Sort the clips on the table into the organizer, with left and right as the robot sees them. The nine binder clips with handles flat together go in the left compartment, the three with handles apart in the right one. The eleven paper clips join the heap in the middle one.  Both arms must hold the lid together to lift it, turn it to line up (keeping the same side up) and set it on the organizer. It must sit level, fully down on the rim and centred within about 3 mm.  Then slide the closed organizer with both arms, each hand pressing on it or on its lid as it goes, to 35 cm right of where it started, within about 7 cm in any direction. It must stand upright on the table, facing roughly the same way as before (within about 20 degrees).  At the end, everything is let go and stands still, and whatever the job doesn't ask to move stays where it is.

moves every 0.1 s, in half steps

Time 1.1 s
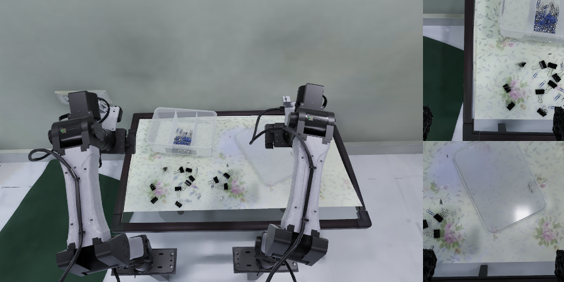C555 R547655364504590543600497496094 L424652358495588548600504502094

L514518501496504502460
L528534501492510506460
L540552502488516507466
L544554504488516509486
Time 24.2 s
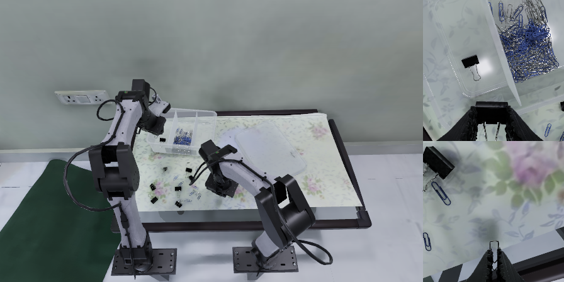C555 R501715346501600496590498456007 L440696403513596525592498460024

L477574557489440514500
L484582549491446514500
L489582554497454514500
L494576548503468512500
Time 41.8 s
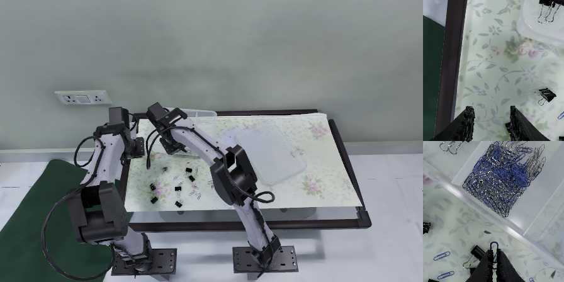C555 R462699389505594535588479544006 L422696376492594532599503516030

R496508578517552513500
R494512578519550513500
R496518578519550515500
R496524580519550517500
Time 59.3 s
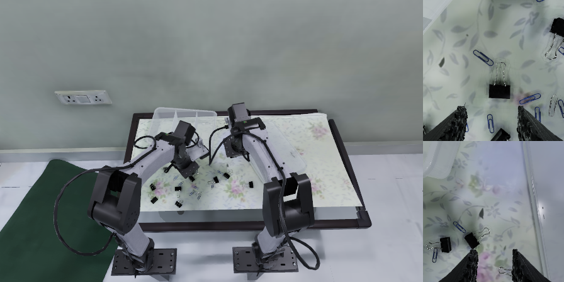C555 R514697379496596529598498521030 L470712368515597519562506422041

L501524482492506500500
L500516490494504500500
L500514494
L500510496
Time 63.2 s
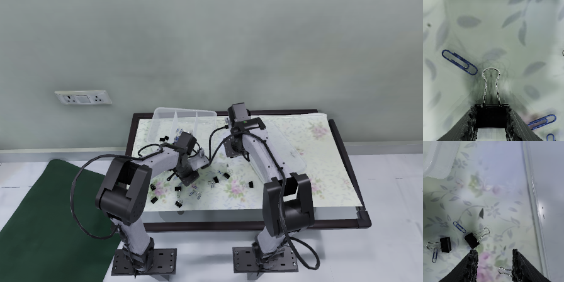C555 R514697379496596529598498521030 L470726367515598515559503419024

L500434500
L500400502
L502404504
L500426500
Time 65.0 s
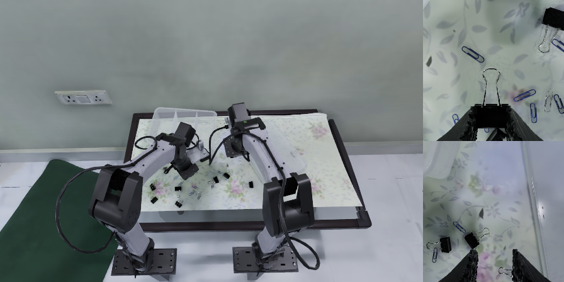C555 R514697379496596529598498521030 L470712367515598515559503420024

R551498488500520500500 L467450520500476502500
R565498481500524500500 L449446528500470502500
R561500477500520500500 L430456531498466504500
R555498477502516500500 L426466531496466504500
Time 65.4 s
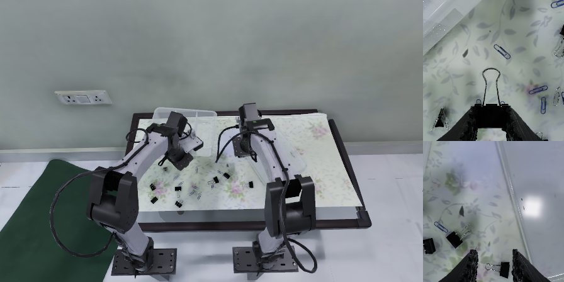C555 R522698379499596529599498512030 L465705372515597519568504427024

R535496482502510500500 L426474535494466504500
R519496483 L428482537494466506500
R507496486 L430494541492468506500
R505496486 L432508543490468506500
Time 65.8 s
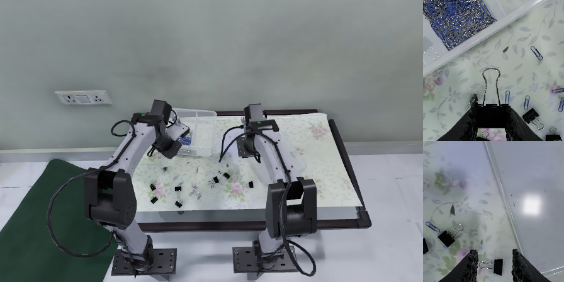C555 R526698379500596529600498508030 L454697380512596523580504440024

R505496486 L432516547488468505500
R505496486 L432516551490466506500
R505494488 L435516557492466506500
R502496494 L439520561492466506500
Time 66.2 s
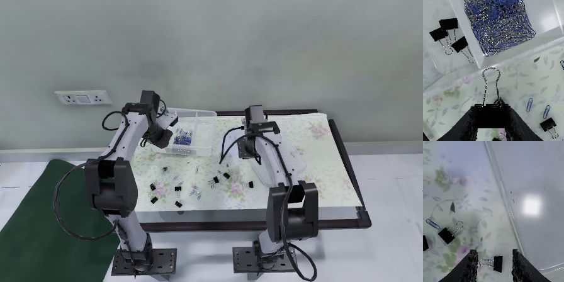C555 R526697377500595530600498507030 L445695389510597524588503453024

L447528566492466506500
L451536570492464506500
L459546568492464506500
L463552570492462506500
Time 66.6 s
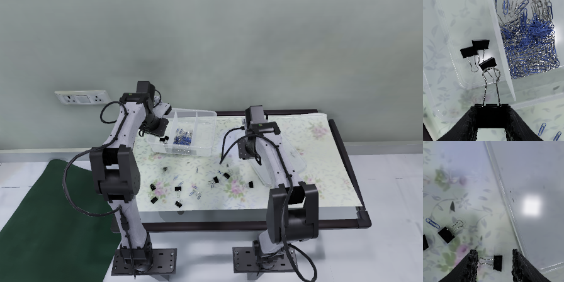C555 R526697377500596530600498507030 L441696401507596525594502467024

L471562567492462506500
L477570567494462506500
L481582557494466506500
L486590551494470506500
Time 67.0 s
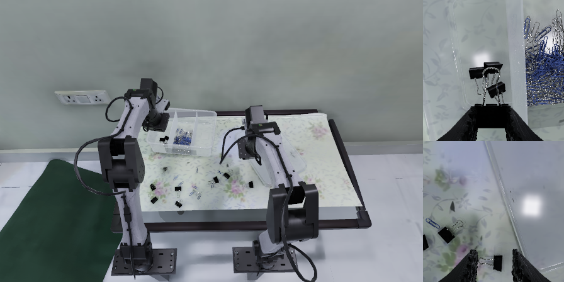C555 R526697377500596530600498507030 L440703409505597523598499481024

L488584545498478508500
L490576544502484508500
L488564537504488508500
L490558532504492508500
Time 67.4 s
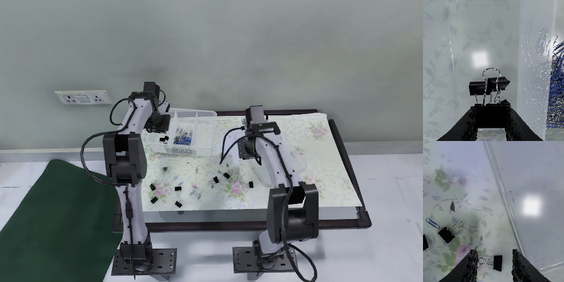C555 R526697377500596530600498507030 L440710413504597522599499487024

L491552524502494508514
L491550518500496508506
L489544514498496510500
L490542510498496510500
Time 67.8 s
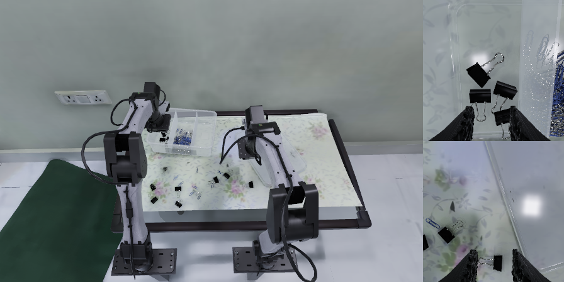C555 R526697377500596530600498507030 L440711414504597524599499488030

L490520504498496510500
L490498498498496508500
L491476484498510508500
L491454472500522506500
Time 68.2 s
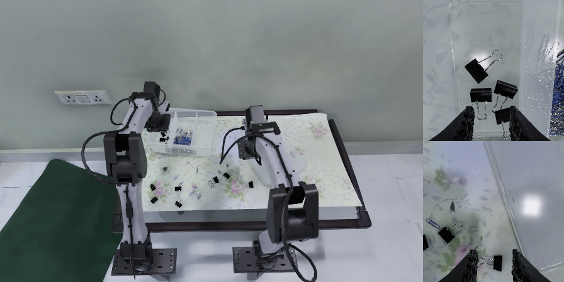C555 R526697377500596530600498507030 L440710413504597523599499486030

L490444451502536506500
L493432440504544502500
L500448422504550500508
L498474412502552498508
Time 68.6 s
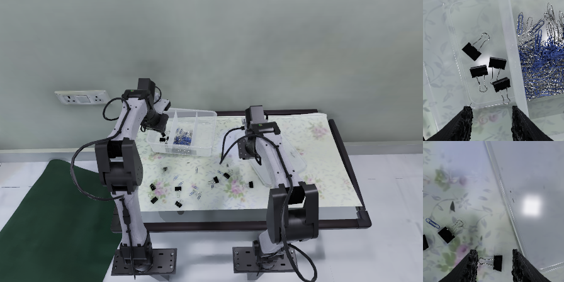C555 R526697377500596530600498507030 L440699407507596526595501469033

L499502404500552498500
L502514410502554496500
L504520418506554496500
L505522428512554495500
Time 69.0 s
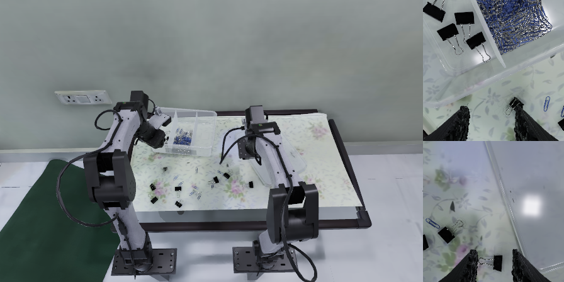C555 R526697377500596530600498507030 L439700389516597520583498445037

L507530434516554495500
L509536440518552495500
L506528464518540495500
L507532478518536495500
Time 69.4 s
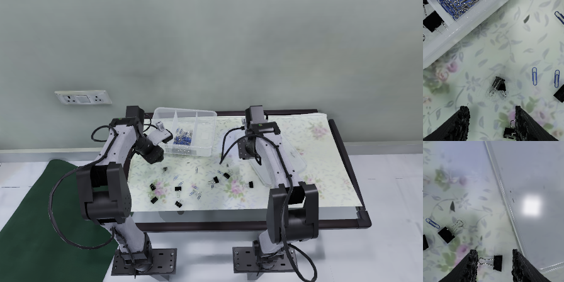C555 R526697377500596530600498507030 L440704378523595520569498428037

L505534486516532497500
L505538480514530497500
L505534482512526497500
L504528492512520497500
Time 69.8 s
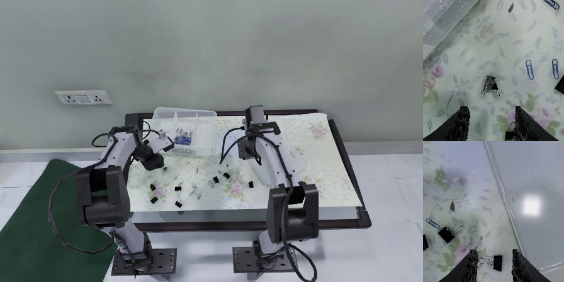C555 R526697377500596530600498507030 L441708375527594520559500419037

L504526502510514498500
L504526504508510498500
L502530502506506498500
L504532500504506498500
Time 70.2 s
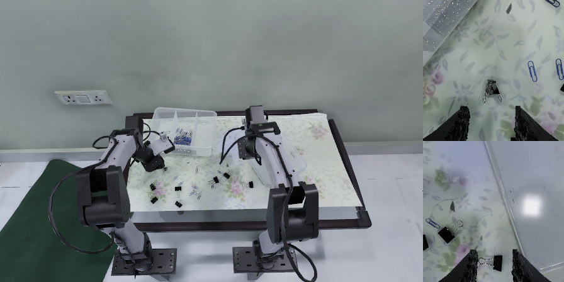C555 R526697377500596530600498507030 L441710375529593522556503417037

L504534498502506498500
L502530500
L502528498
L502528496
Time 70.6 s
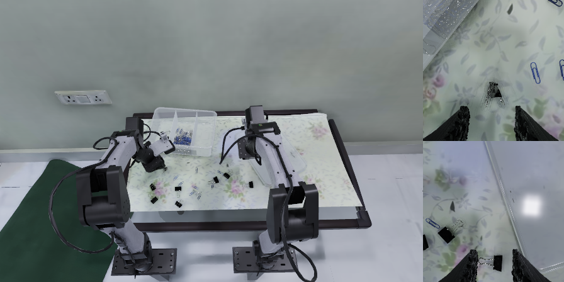C555 R526697377500596530600498507030 L441711376529593524554505416037

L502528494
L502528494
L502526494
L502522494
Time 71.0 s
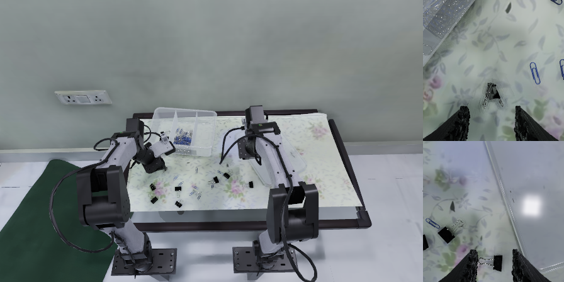C555 R526697377500596530600498507030 L441712375529593524554504416037

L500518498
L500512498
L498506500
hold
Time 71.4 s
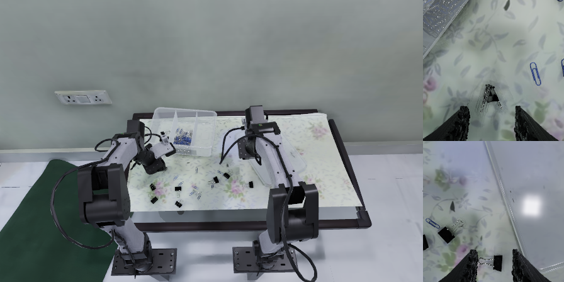C555 R526697377500596530600498507030 L441714375530593523554504416037

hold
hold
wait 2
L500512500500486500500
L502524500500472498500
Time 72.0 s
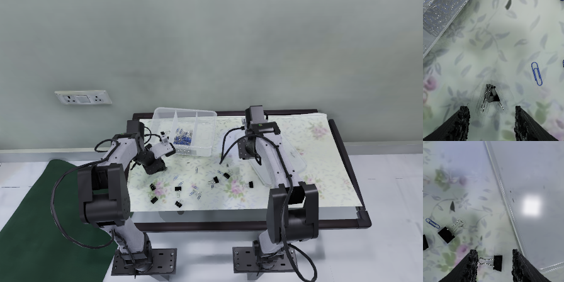C555 R526697377500596530600498507030 L441716375530593523555503417037

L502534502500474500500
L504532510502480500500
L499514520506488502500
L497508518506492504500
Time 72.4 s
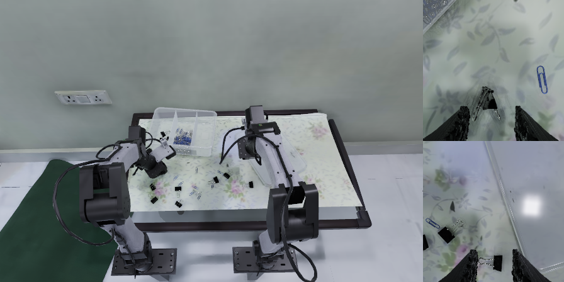C555 R526697377500596530600498507030 L441720374530592525562501421037

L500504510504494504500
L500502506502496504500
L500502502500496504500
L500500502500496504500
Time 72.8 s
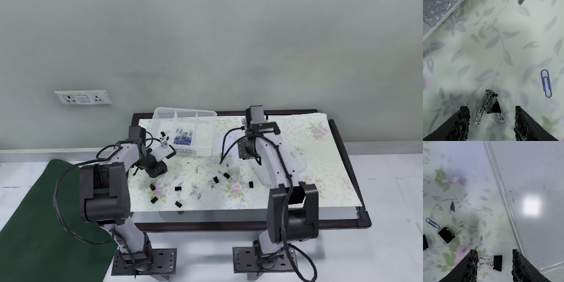C555 R526697377500596530600498507030 L442721375529592526563502422037

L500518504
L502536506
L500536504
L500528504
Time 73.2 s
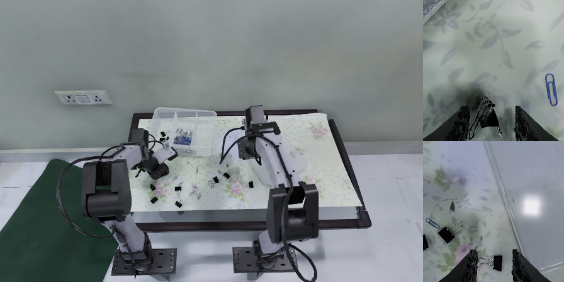C555 R526697377500596530600498507030 L442725375529592525563501423037

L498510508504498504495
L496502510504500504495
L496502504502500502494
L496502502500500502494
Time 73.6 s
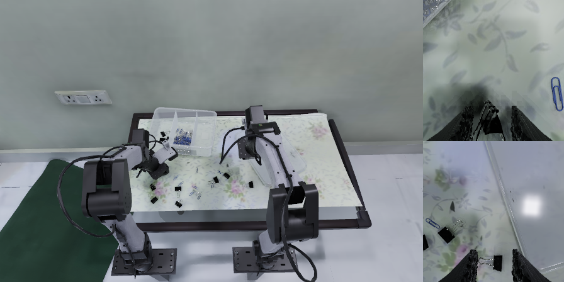C555 R526697377500596530600498507030 L442726376528592527564503423031

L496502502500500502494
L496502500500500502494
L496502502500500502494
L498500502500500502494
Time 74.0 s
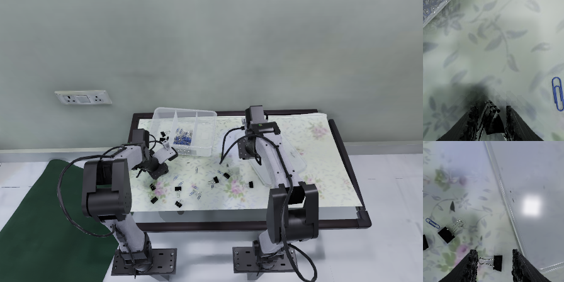C555 R526697377500596530600498507030 L442726376528592527564503423024

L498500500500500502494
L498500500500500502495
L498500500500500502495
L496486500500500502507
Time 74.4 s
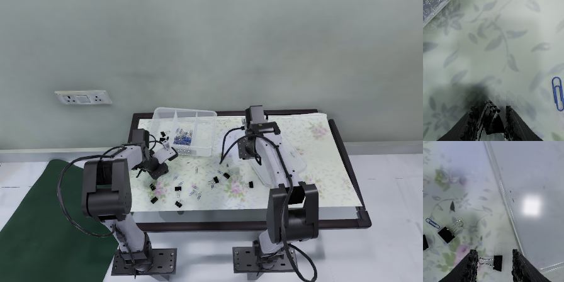C555 R526697377500596530600498507030 L442726376528592527564503423024

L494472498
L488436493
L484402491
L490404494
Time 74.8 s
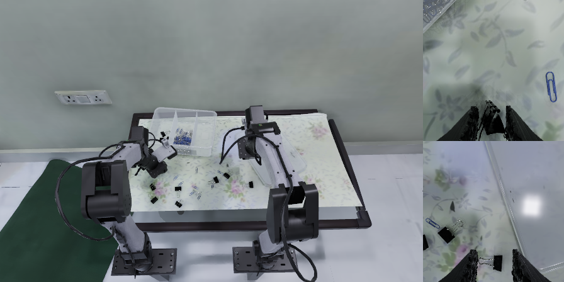C555 R526697377500596530600498507030 L442720376527593526564503423024

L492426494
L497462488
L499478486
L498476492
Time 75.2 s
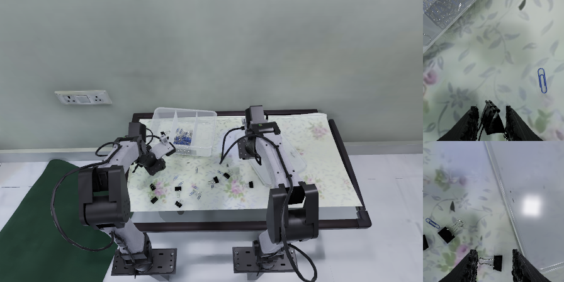C555 R526697377500596530600498507030 L441716375527593526564503423024

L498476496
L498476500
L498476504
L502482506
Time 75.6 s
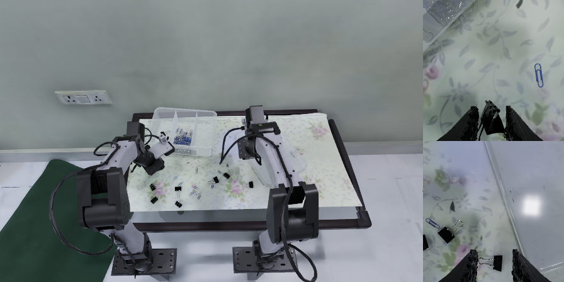C555 R526697377500596530600498507030 L441714375526593526564504423024

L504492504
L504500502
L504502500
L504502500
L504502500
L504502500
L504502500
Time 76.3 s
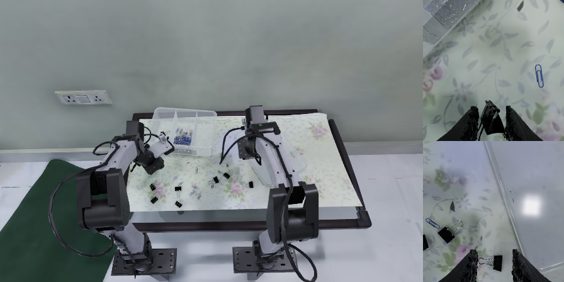C555 R526697377500596530600498507030 L441713375526593527564504423024

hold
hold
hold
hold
